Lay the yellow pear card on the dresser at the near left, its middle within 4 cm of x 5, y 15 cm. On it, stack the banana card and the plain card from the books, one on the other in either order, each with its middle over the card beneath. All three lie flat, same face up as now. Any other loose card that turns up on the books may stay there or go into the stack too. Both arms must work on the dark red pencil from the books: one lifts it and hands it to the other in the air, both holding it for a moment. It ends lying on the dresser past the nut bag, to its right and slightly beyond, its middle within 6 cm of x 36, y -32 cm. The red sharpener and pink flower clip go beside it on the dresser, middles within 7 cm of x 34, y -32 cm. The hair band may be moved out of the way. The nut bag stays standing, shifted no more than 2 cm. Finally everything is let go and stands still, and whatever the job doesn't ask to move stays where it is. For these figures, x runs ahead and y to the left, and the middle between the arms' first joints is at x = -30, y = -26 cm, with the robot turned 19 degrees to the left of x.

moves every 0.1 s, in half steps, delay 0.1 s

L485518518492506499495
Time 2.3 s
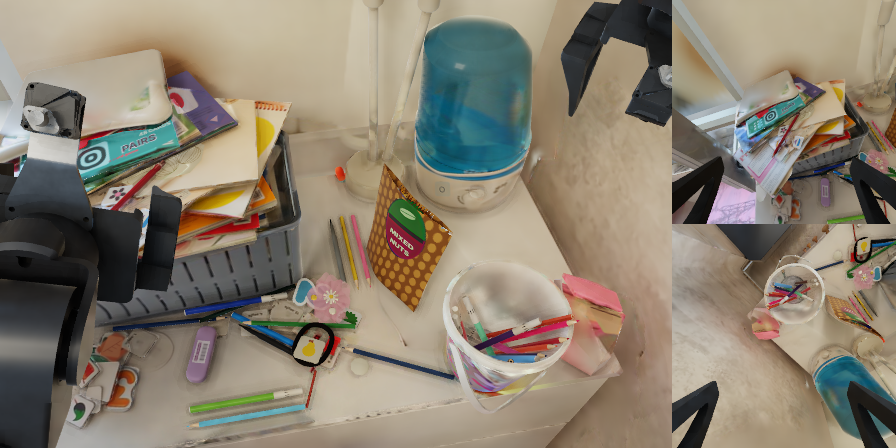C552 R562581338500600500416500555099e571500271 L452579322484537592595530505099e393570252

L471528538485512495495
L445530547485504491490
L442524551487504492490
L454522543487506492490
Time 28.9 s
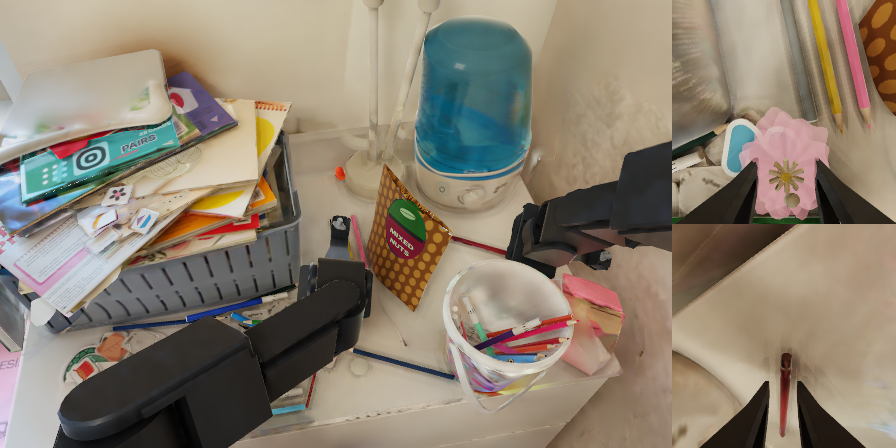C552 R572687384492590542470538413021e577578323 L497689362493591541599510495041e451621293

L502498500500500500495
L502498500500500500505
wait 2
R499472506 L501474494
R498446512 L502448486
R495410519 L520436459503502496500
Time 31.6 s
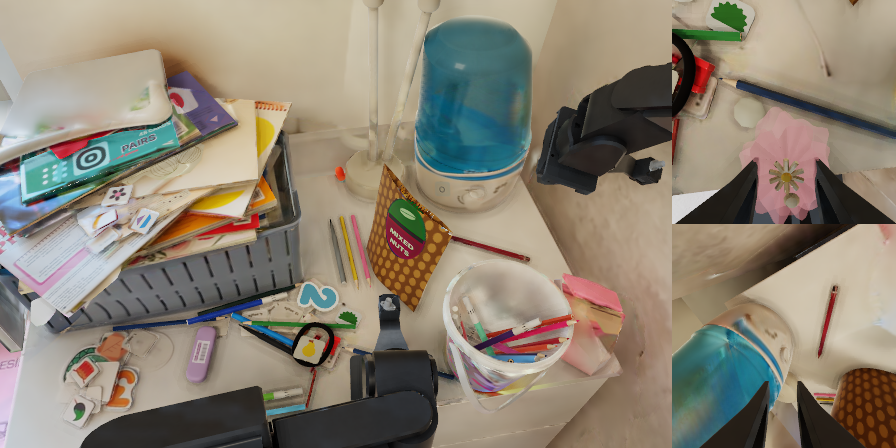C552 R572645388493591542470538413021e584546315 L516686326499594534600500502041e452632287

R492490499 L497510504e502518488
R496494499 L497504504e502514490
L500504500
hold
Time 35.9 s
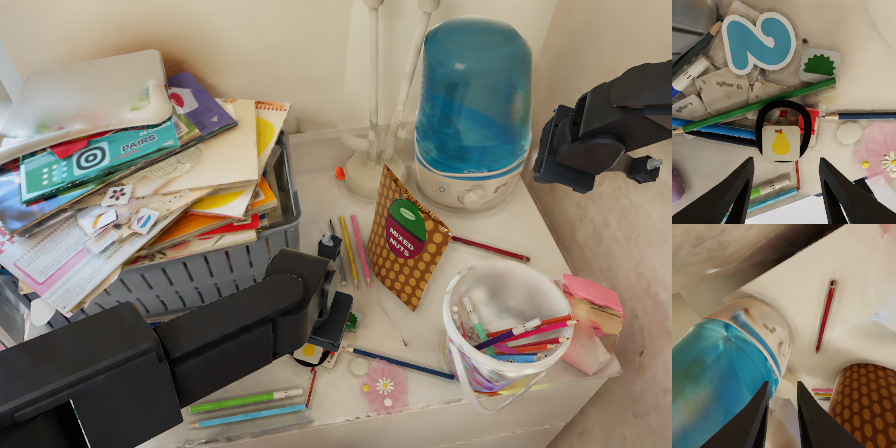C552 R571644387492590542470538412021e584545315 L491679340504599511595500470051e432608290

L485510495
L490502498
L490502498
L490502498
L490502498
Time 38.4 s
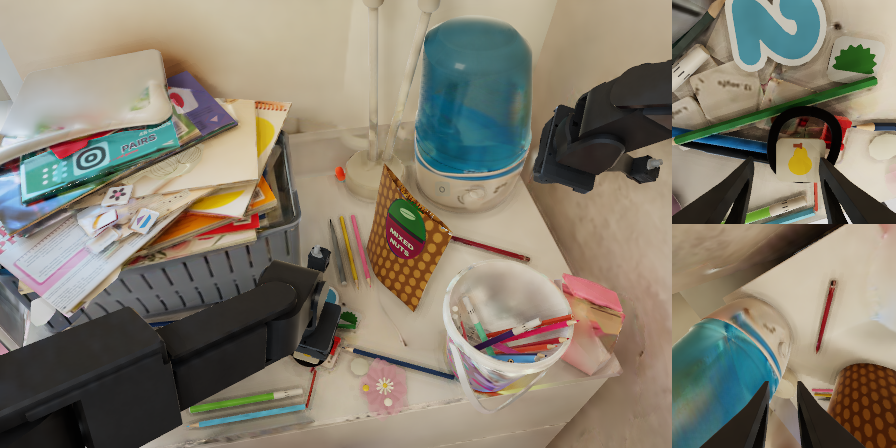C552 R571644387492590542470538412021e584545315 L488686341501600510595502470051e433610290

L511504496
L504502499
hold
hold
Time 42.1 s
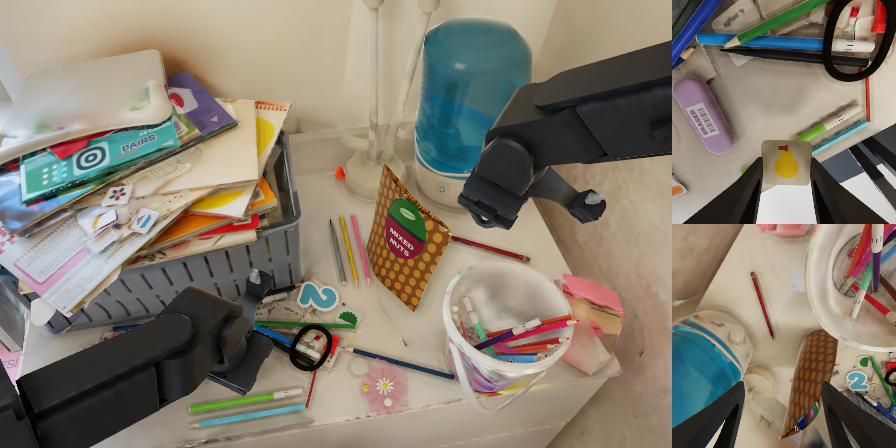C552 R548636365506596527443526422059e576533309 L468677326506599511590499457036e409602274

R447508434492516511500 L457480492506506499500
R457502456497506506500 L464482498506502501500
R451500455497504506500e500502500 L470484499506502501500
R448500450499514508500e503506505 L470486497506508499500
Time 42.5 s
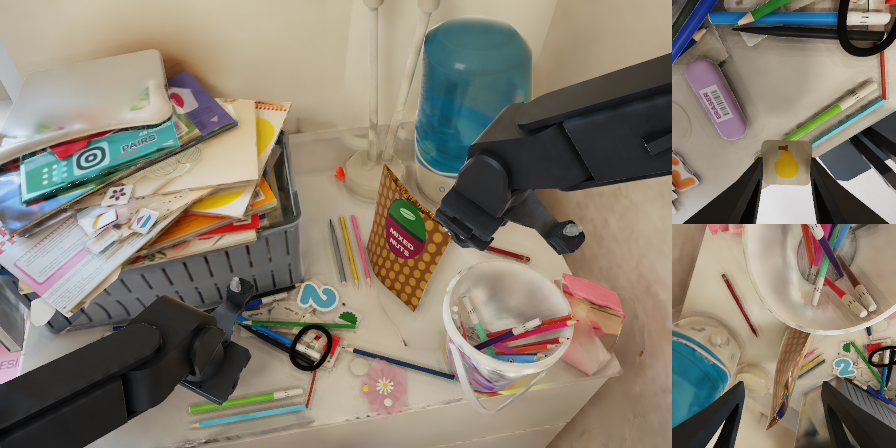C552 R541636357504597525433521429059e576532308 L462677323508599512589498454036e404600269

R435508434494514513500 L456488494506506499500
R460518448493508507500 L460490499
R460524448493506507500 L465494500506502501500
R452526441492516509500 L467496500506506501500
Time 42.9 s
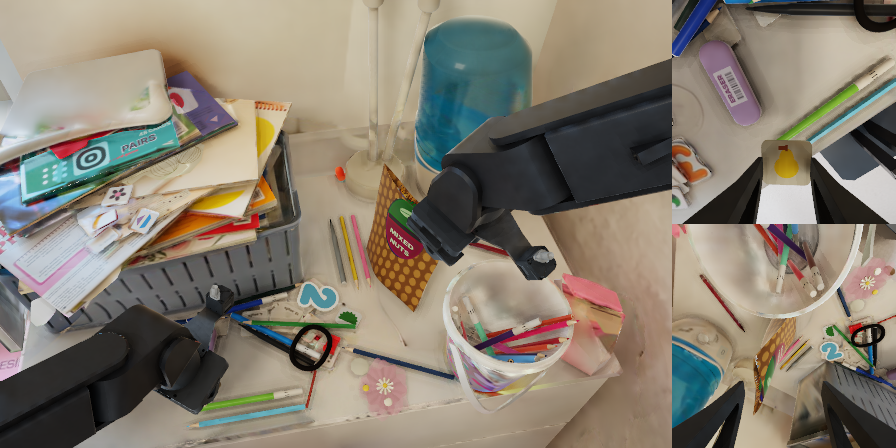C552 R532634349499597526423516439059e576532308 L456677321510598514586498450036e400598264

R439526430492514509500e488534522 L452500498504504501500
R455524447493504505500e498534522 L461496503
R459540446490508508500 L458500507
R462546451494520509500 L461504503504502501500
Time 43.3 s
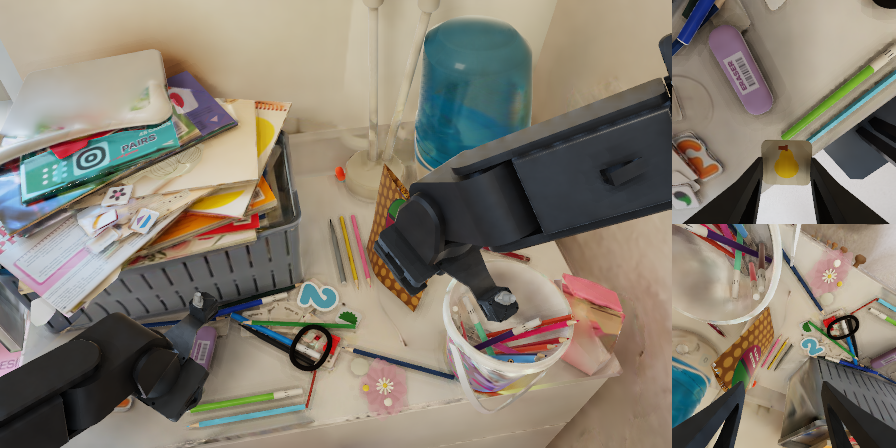C552 R523636341497597525417511445059e575536310 L451677320511598515585498447036e398597260

R452554439490514510500 L449510499504502503500
R460568442489510506500 L449516499
R472576454491510503500e480578535 L463516504502500502500
R479584460489510502500e478582533 L473516505
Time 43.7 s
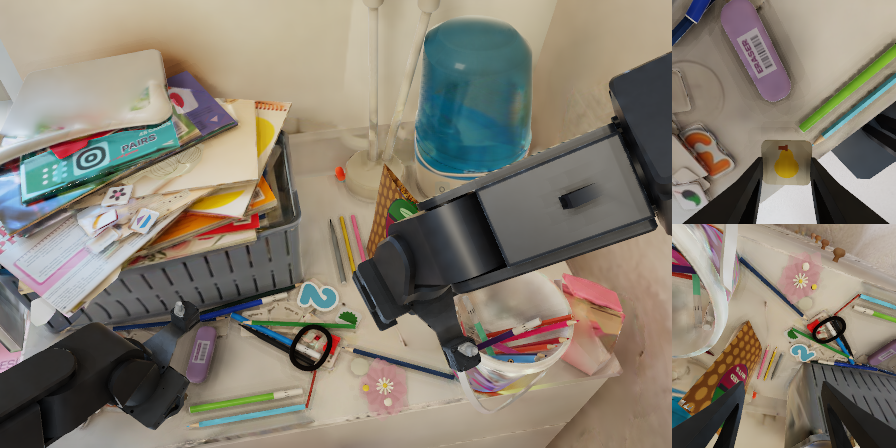C552 R517645333494597525410506456059e572545315 L444680319512598515583498445036e396596257

R481560468489506502500 L476508508
R488556488494506501500 L479508506
R491564496496510501500 L482508507
R496578487492512501500 L483510505504500501500
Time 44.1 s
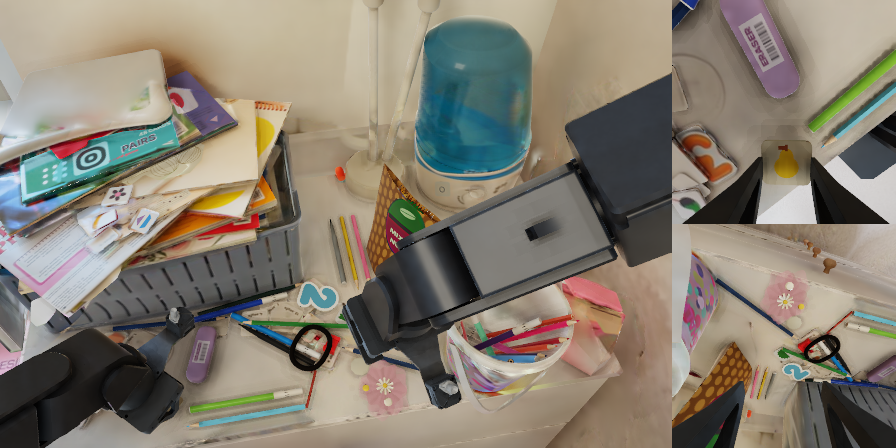C552 R515655329493597522409503459059e570555319 L442683319512598515583498444036e396597257

R497568483492508501500 L485508505
R496550489494508499500e475528504 L485506505
R497542495496508499500e469516501 L484504507
R502538500 L488502508
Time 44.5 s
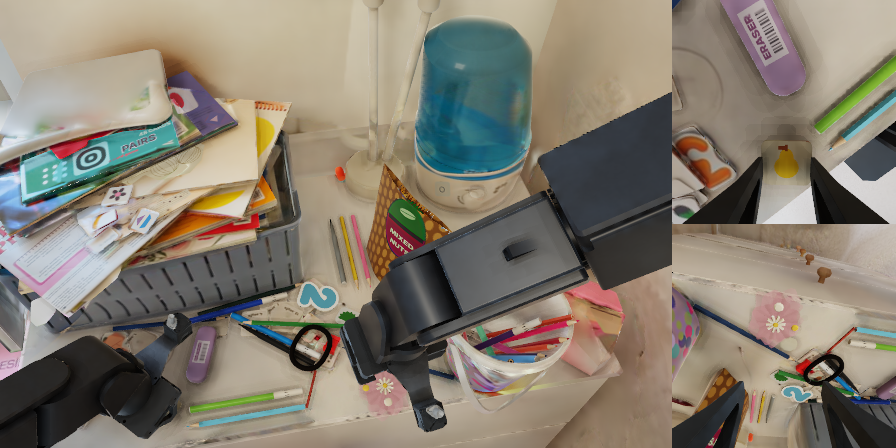C552 R513666327492598519407499464059e568564321 L441686319513598516583498444036e396598257

R506534499498506498500 L491500506
R505536495496506499500 L492498509
R506536491494506499500e480514500 L494498509
R505532497496504497500e476506498 L494498509
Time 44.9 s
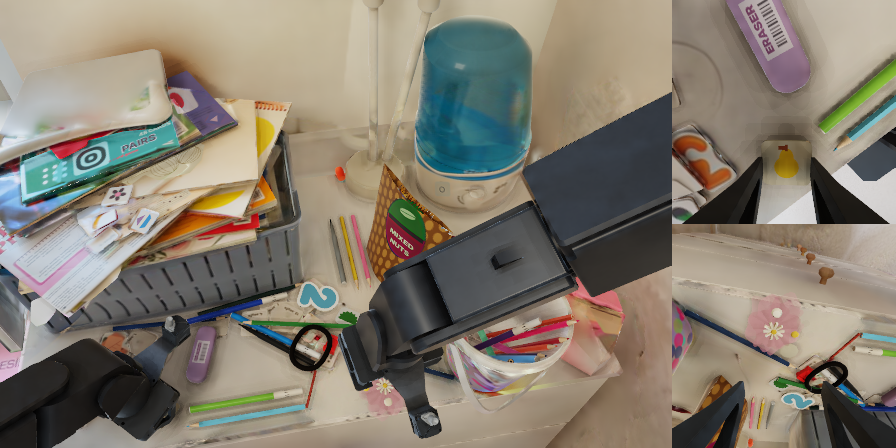C552 R513670326492598518406499466059e565566321 L440687318513598516583498444036e396598257

R506526503 L495500507
R499520504500504498500 L495500507
R502518502 L496498509
R503518496 L496494509
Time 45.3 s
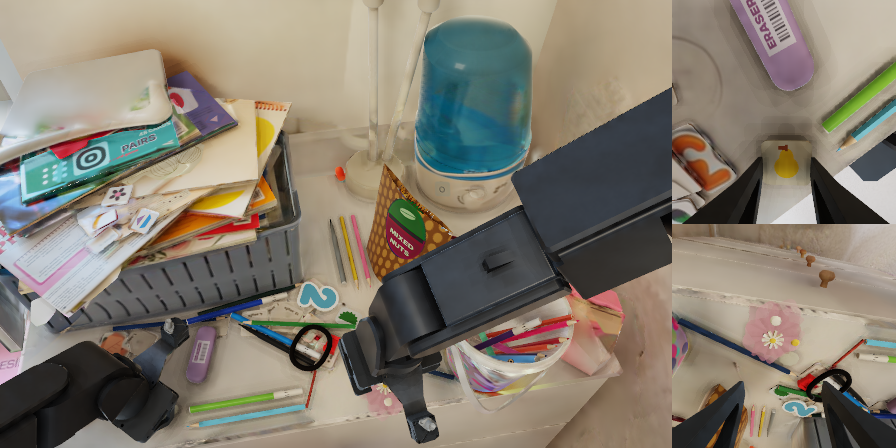C552 R513672327493598519406499467059e563566321 L440688318512598516583498445036e396599257

R503518494 L498494510
R503516494 L498494510
R503516494 L498494510
R503516494 L498494510
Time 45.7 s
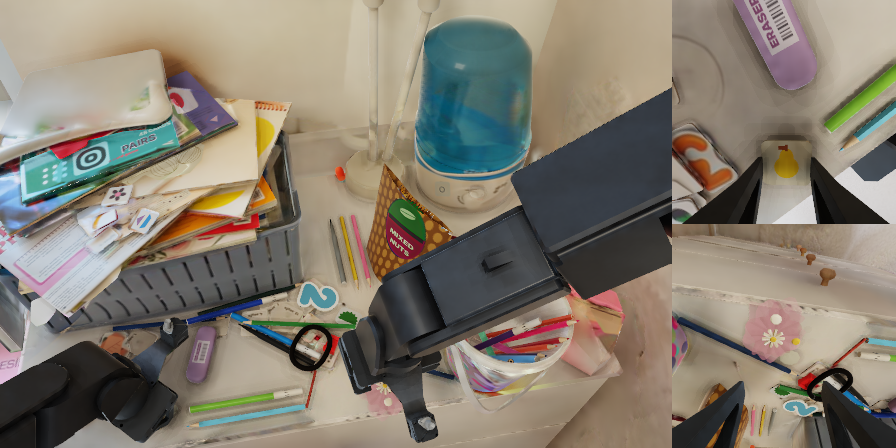C552 R513673327493598519406499467059e563567321 L439688318512598516583499445036e396599257

R503512494 L501494508
R502506498 L501496504
L501496504
L502498502
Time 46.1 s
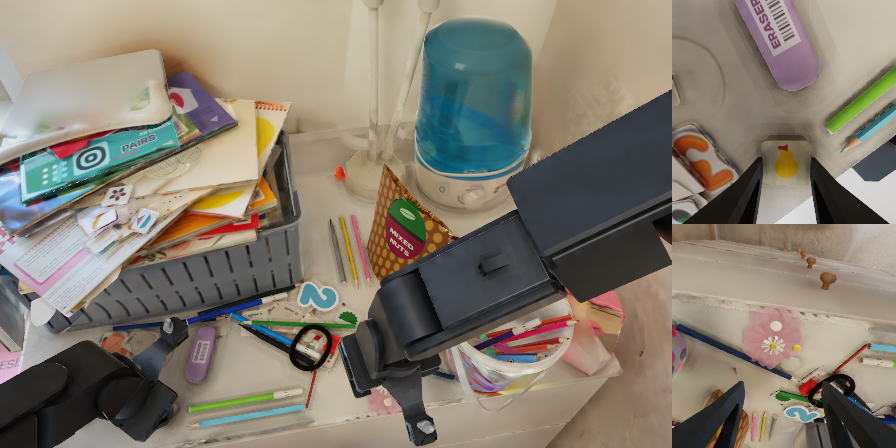C552 R514674326494598518405500468059e562568321 L439688318512598516583499445036e396599257

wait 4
R504524501
R508544501
R508538499
R506528503e484510499
R500522510e480502496
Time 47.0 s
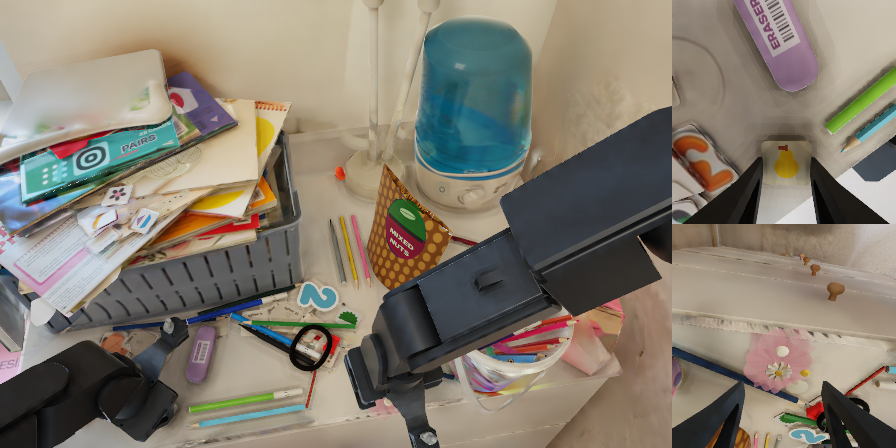C552 R515682325494598517405500468059e561573322 L439688318512598516583499444036e396599257

R506522509
R503510509
R503512505
R500514502
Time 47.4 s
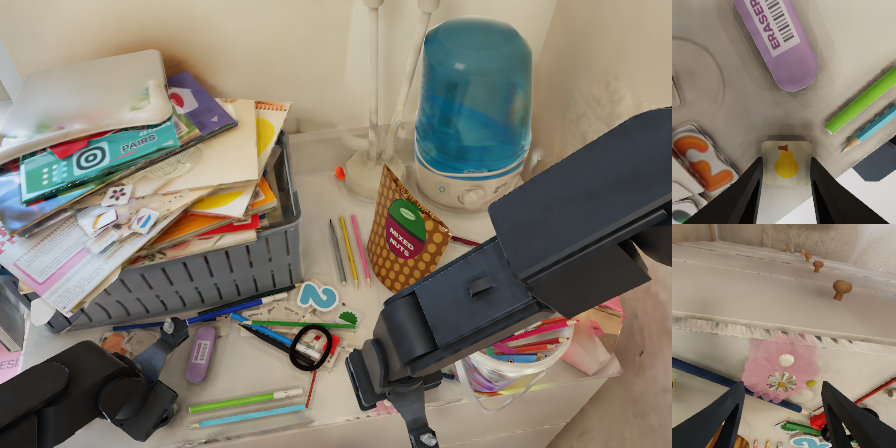C552 R516685326494598518405500468059e558574322 L439688318512598516583499444036e396599257

R502514502
R502514500 L502502500
R504514501 L502506502
R504514503 L502508502
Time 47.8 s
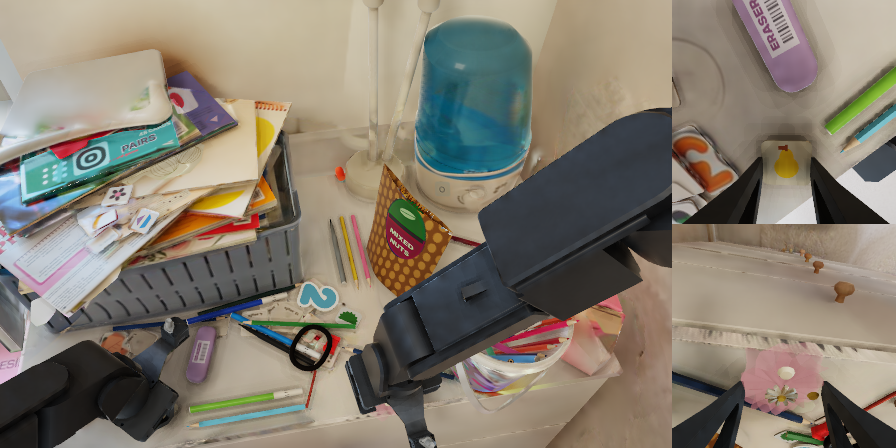C552 R516688326494598518405500468059e555574321 L440688319512598516583499444036e396599257

R502510502 L498506502
R500504502 L496502501
L494502501
R500500502500500502495 L496502501500498502514
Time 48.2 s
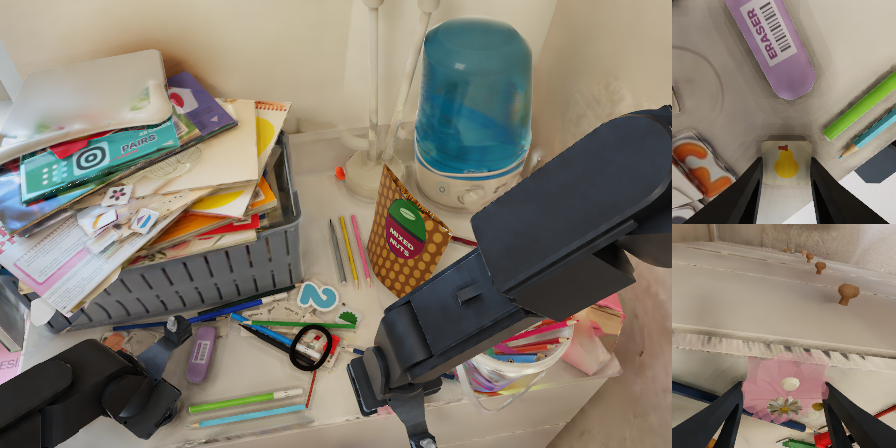C552 R516690326494598518405500468059e553575321 L440689319512598517583499444036e397599258

R500500500500500502495 L496502501500498502511
R502500502500500500490 L498502500500500500507
R502500500500500500490
R502500502500500500490
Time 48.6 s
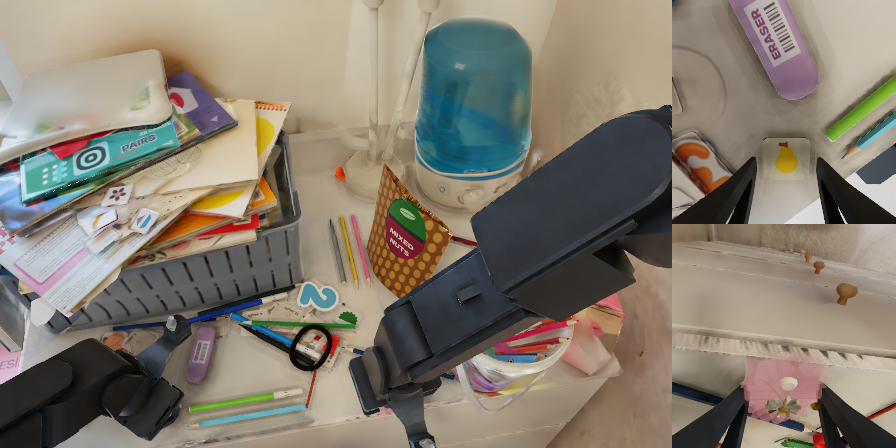C552 R516690326494598518405500468048e553575321 L440689320512598517583500445046e397599258

R500500500500500500490
R500500500500500500490
R500500500500500500495
R500498502500500500495
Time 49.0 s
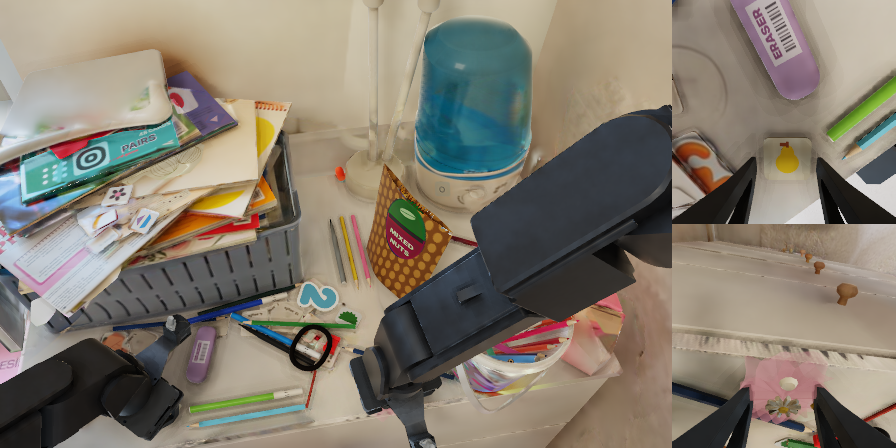C552 R516690326494598518405500468044e553575321 L440689320512598517583500445046e397599258

R500500500500500500495
R500500502502500500505
hold
hold
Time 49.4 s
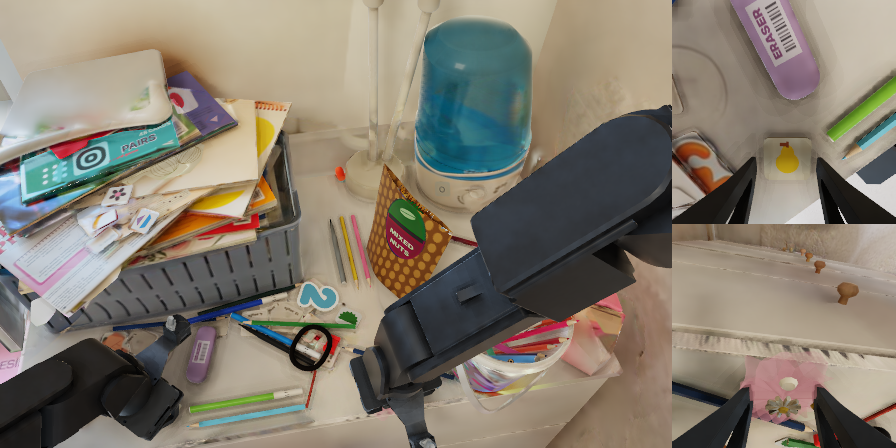C552 R516690327494598518405500468044e553574321 L440689320512598517583500445046e397599258

hold
R492464499 L500476498
R486430498 L503452496
R476388500504490503500 L513430496
R465364502508482503500 L520418500
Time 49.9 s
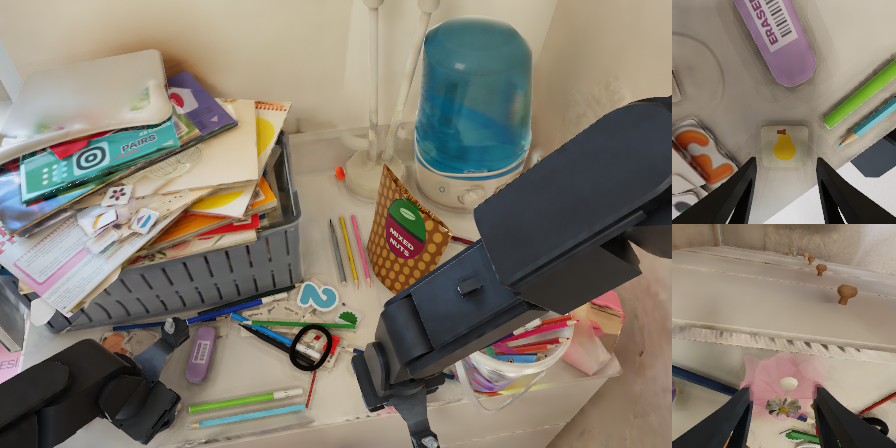C552 R515681327495598518405501468044e554566319 L439684317509599514583500445046e396597256

R474364495510474500500 L526416501503500494500
R479370492510470500500e524398470 L528416501503498494500
R483372493512466500500e536404468 L524412504505496497495
R487374496510466502500 L526410503503498494495
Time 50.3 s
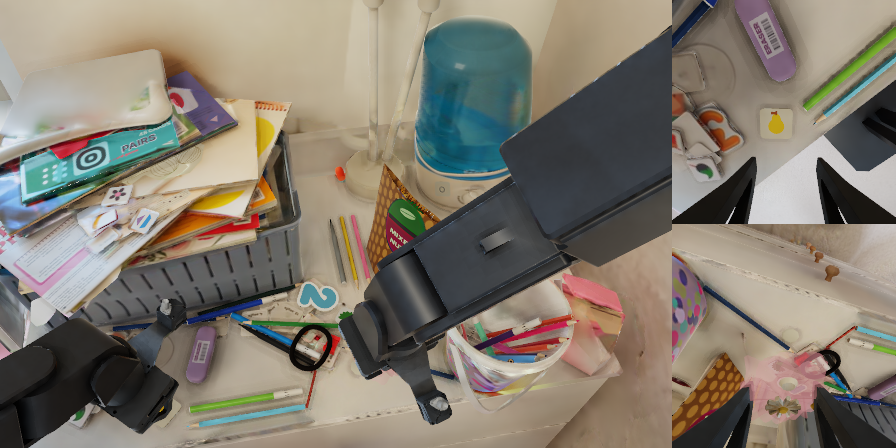C552 R512659327494597523412505453044e556548314 L442673316509599513585499447046e394592254

R511386518513464498500 L526410503503498494494
R521402532515462497500e561430468 L519410505505498495500
R544440536510466490500e562462483 L519410507505498495500
R541464532502468490500 L512412510505496497500
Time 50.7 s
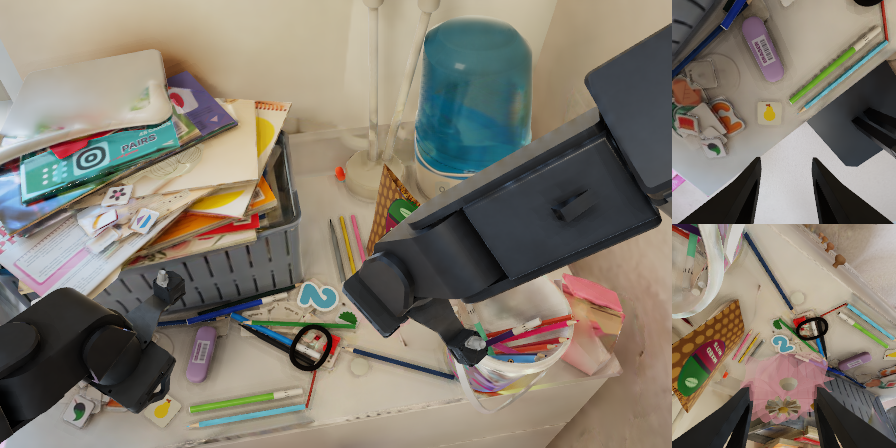C552 R513639332489595528428512431044e564533308 L445658316510599512586498449039e392586252

R546476541505466485500 L511412516503496496500
R545474557508468487500 L507414519503496496500
R553482568510474488500e554504504 L501418531505496495495
R556486573510476490500e559512509 L498424532505496495495e505454507
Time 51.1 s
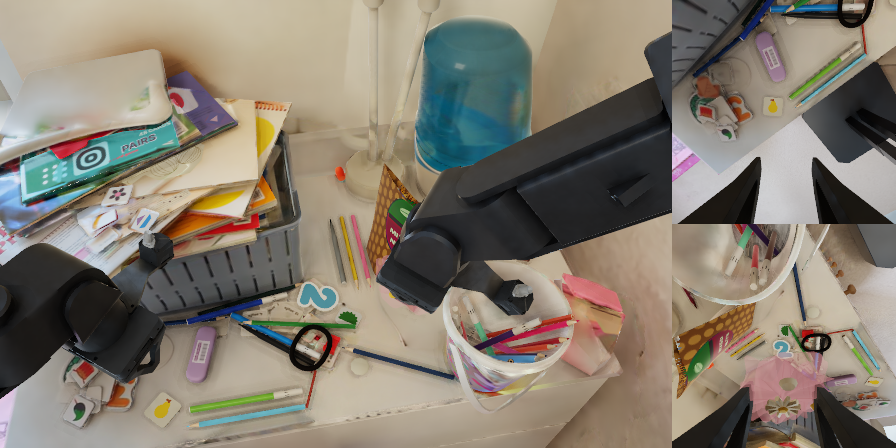C552 R522636339492596526453519414044e570530307 L445644318510599511588496452038e392581252

R534494547502486498500 L497446530505496497500e506456509
R538502547503484492500 L493450527502496502500
R542504548504472489500 L492458523496496499500
R540502550505484493500e529516509 L496466524
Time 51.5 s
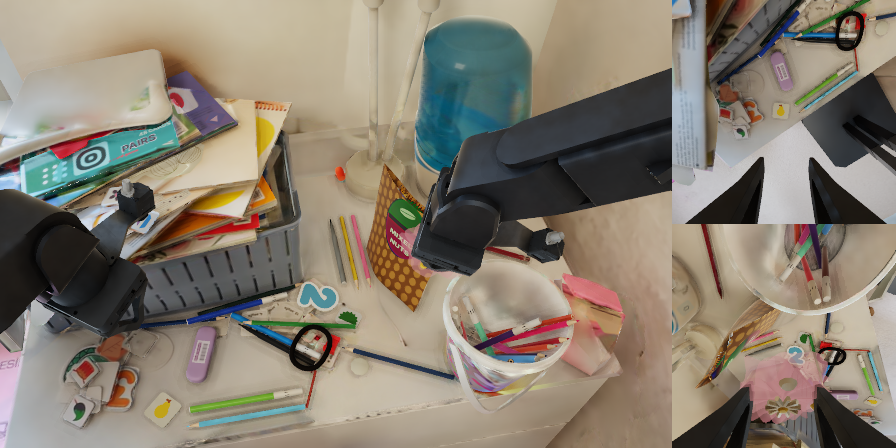C552 R530635348493596527471524407044e578532308 L443633323511598513589496455034e393574253

R543500552505486493500e535520510 L490454533500496498500e512460512
R542504550503474492500 L490448535499494496500e516452515
R530498546503484494500 L486454534
R541498554505486493500 L484470534500496498500
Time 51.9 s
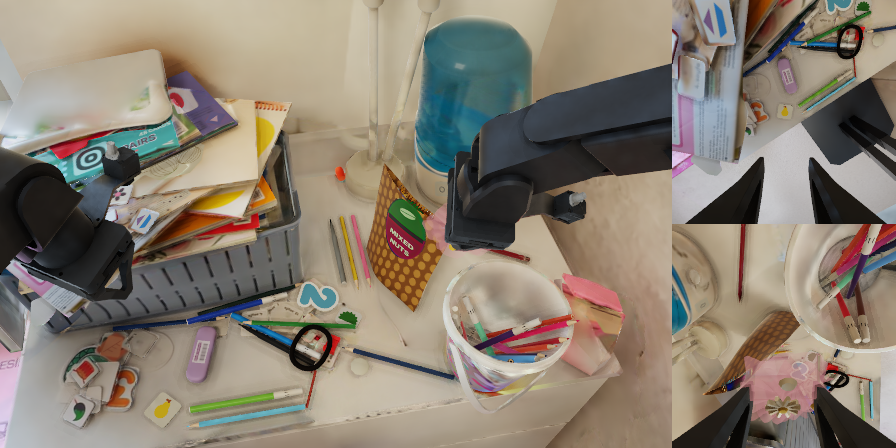C552 R538636356495596527488527404044e583535309 L441624329512598513591495458034e395568255

R547504557506472489500 L481476539496496497500
R541504546503486492500 L485480536498494498500e520464522
R540504548505486493500 L482482542498494498500e524460525
R540510548504470489500e510524512 L469478547498494502500
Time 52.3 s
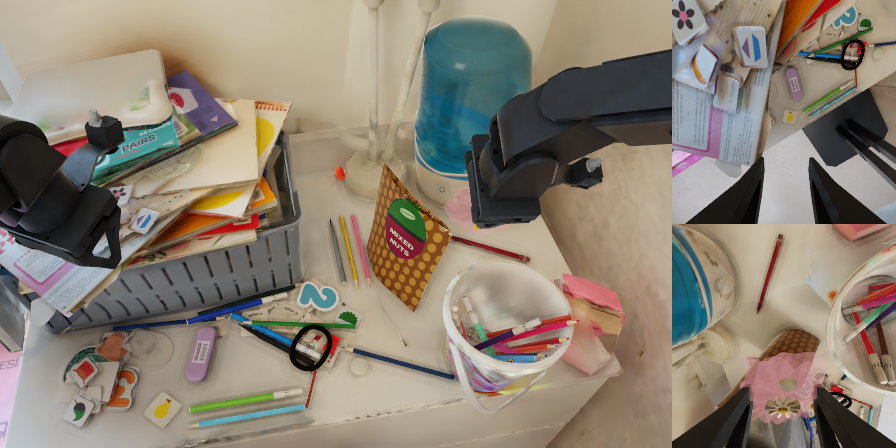C552 R546637365497596529506529405044e583537311 L437621335513598512591493460034e398564259

R547520553504470487500e507532518 L469502558498490500500
R540524550506472491500 L470526554498492498500
R529534542504474499500 L479532539e525494533
R524548535501478506500 L484536523e522492526
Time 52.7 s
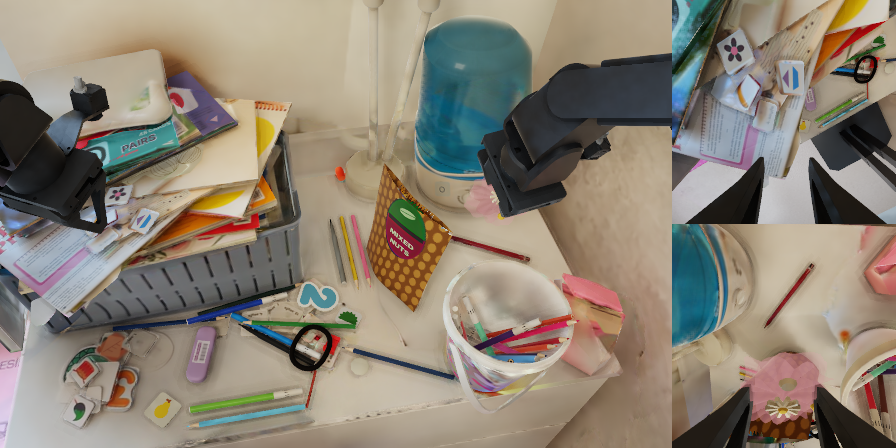C552 R554642374496595531535531411044e584544314 L431623346514598513593492464034e402562265

R532564528499482508500 L487526516
R525568517499484508500e480542519 L495512519
R514568511499484508500e466538518 L500520512
R512570502500480502500 L501524508
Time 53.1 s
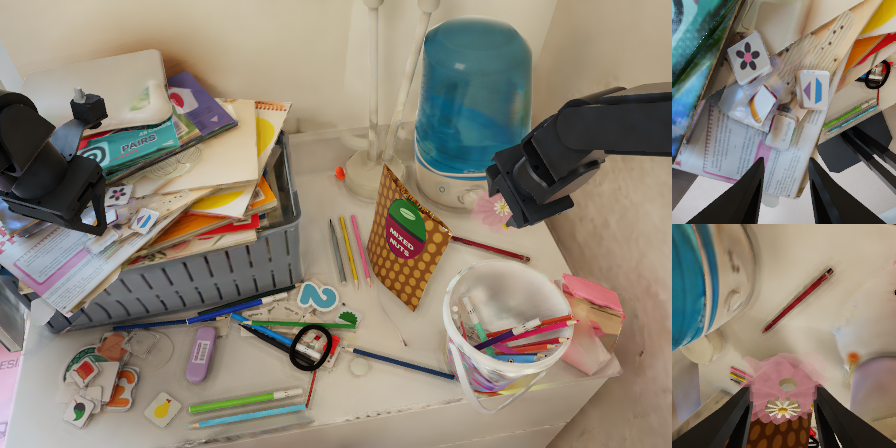C552 R559654378486595529543532415044e584551317 L429626349512598513593493465034e404562268

R498552500499488504500 L501524504e512496514
R507554495498492500500e465534512 L502512502e512488510
R500558502502488502500e455540512
R501572496500488500500 L507486505
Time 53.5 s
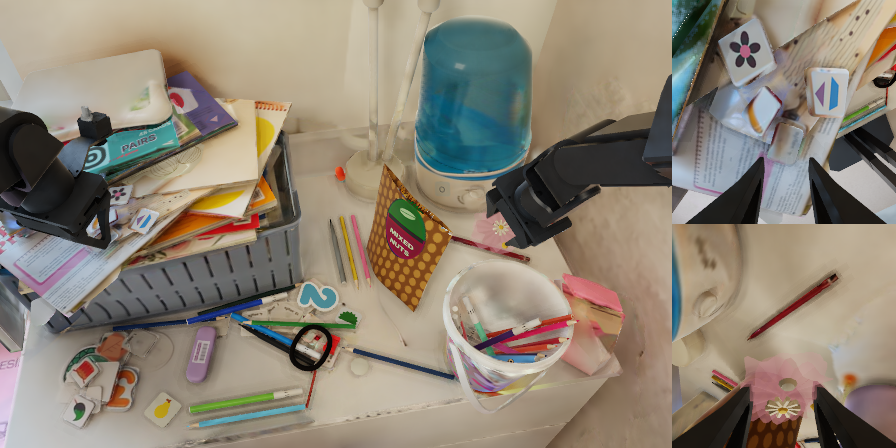C552 R559666378479594528549534420044e579559320 L428632349512599510593493465034e406563270

R504556491498492500500 L508490503
R505542495e466532506 L508494501
R502532502e459526505 L508494503
R494534499 L506496501e509484506
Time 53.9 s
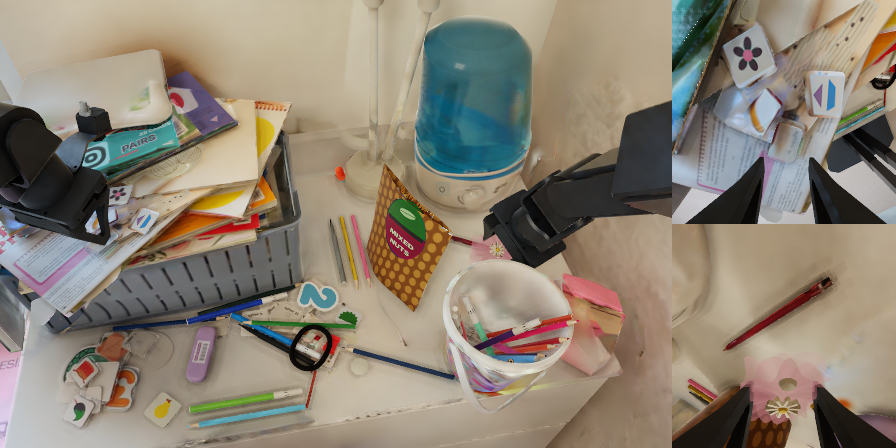C552 R560677378478594527553535422044e573567322 L429631349512599511593492465034e406562270

R497536491 Le509484504
R501528494 L496498499
R500516500e462518499 L500502500
R498512500e456516498
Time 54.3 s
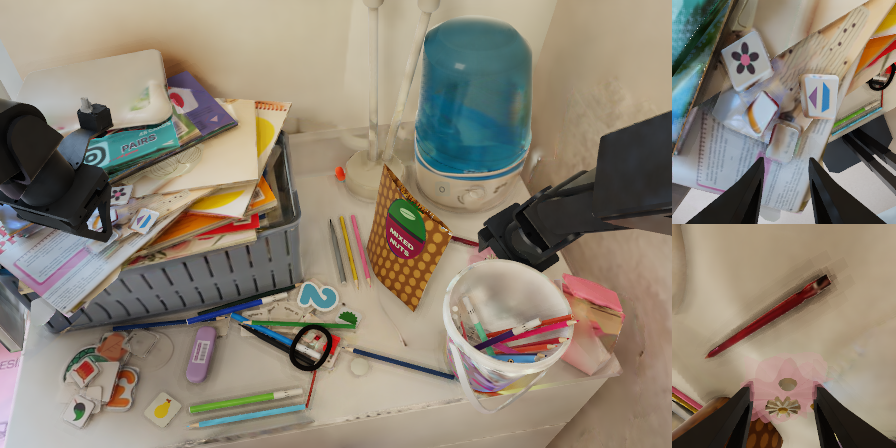C552 R560683376477594526552534422044e569572322 L429630350513599511593492465034e407560271

R499516496499496494500
R497516495
R500516498
R498514498e482514499
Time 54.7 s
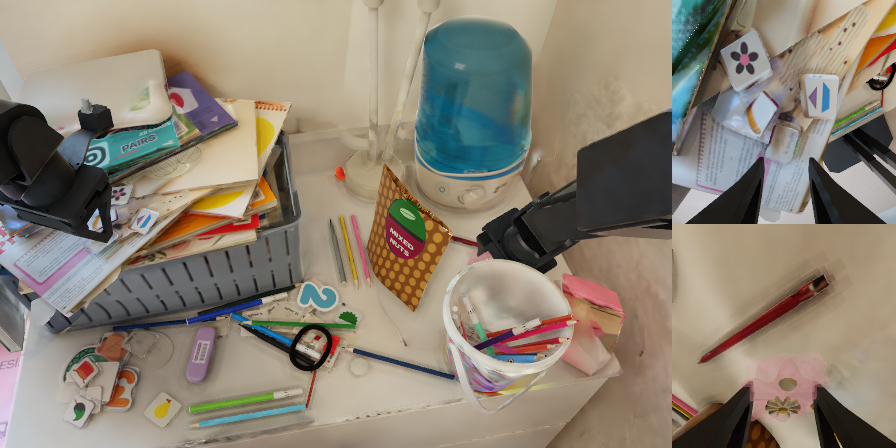C552 R560685375478594526553533422044e564574322 L429631349513599511593492464034e407560271

R498506502e482510499
R496502499
R494500501
R496500501
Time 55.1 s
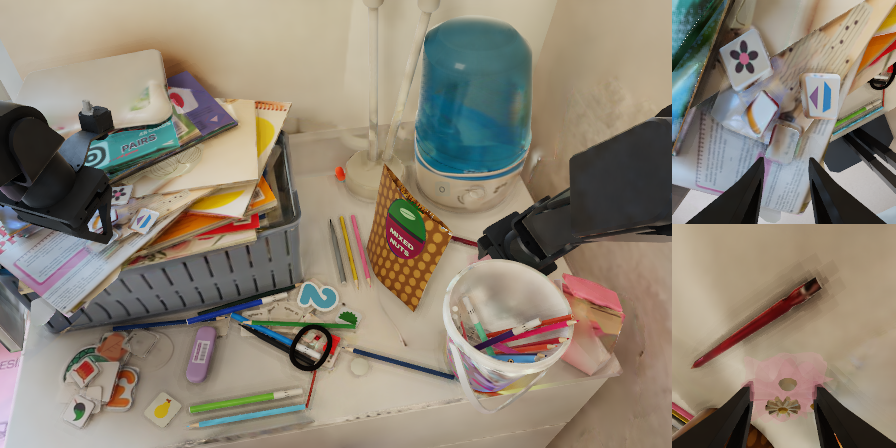C552 R560687375478594526552533421044e562576322 L429631349512599511593492464034e407560271

R496500501
R496500501
R496500499
R496500499
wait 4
L496506497500510500500
L494514497500522500500
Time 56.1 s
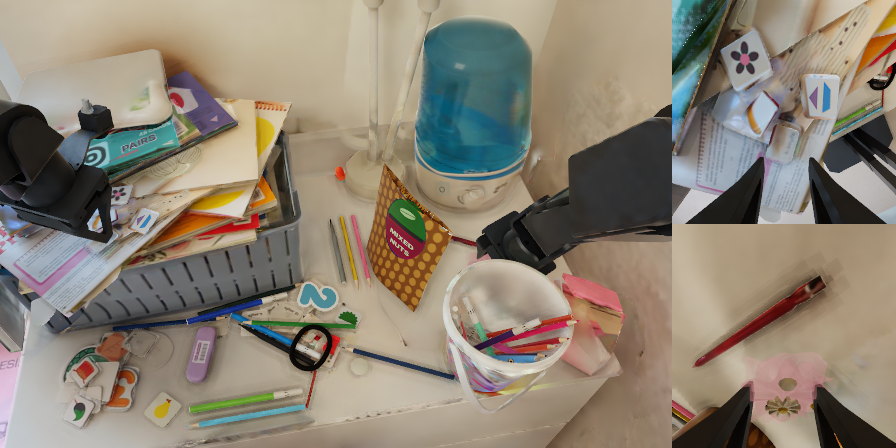C552 R560687375478594526552534422044e562576322 L430631349514598511591492461034e407560271

L488518500500520500500
L486520501502516502500
L490526498500508502500
L496526497
